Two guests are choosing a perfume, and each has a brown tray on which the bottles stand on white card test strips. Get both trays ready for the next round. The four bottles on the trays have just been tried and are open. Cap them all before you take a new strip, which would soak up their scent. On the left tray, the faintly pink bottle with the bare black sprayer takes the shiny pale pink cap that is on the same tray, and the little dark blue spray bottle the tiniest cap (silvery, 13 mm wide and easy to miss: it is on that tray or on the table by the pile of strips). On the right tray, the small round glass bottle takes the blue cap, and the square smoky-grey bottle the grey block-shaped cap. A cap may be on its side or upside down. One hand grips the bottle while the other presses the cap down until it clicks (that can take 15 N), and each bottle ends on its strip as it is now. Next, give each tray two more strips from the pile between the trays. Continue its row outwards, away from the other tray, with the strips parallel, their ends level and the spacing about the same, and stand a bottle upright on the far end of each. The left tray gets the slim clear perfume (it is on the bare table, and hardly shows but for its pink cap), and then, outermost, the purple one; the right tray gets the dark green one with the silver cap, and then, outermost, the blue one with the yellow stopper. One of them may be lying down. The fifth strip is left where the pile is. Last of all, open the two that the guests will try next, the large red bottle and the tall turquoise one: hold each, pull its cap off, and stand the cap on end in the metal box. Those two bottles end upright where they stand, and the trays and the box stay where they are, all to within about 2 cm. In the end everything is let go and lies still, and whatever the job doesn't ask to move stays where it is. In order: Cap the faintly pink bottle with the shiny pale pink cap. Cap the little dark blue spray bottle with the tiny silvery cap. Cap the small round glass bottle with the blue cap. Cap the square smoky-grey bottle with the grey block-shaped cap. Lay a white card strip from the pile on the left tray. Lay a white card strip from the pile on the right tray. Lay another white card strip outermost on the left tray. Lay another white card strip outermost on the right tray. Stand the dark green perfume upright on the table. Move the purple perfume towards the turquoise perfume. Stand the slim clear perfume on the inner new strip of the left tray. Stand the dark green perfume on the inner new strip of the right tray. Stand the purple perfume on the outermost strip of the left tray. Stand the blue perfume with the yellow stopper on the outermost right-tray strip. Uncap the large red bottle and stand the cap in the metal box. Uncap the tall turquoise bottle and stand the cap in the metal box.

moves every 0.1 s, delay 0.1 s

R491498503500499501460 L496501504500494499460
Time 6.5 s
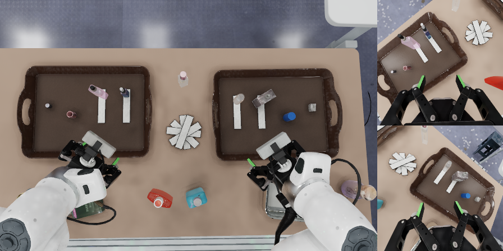C584 R554689253478584549580487559089e601577133 L443692253515588545582514444089e400575135

R483496507500498501460 L492502507501488498460
R474494511500498502460 L489502511502485498460
R472494513500498502463 L489503512502483498462
R470494512500497502473 L488503513502481498472
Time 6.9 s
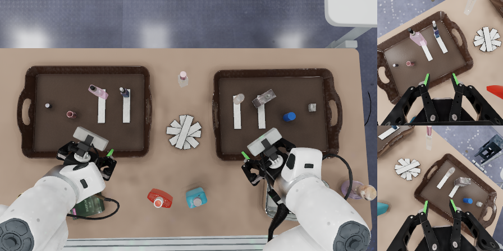C584 R544687256474583549578488561056e599577137 L439693257509587548592511463056e403576137

R470494511499497502483 L488503513502481498482
R471493512499497502493 L488503513503482499492
R470493513500497502500 L488503513503482499500
R471494512500497502500 L489503513503481499500
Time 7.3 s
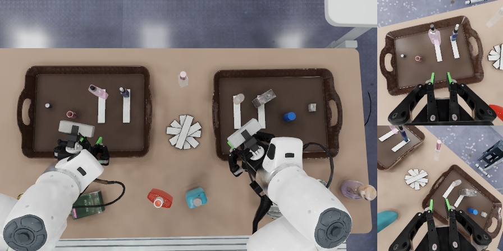C584 R532684261470582548576490565038e596578143 L433694262497585552599509491038e408576139

R471494512500498502500 L489503513503481498500
R471493512500498502500 L487502513503481499500
R470493512499497502500 L487503512503482499500
R471494512499497502500 L488503512503482500500
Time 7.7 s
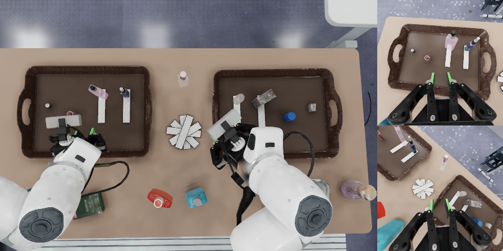C584 R520682265466582547573492567038e592579149 L428695267484584553598506520038e411577144

R470493513500497502500 L489503513503481500500
R471493512500497502500 L488503513503481500500
R471494512500497502500 L488503514503482500500
R471493513499497502500 L487503513503482500500
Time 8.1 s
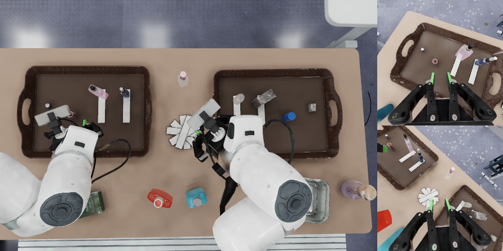C584 R507679270461580545571495571038e588582156 L422696271470581550589504546038e409578150

R470493513499497502500 L488502513503481500500
R470493513500497502500 L488502513504481501500
R470493512500497502500 L488503513504482501500
R470494511500497502500 L488503513503482501500
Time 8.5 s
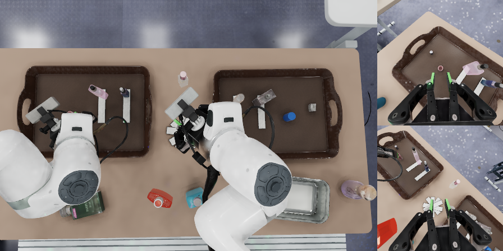C584 R495676275457579543568497574038e584585162 L416697276457579543572501569038e401580160

R471493513499497502500 L488502512503481502500
R472493513500497501500 L490503511502483502500
R474493511500497501500 L493505509502487502500
R481495507 L494504507501492501500
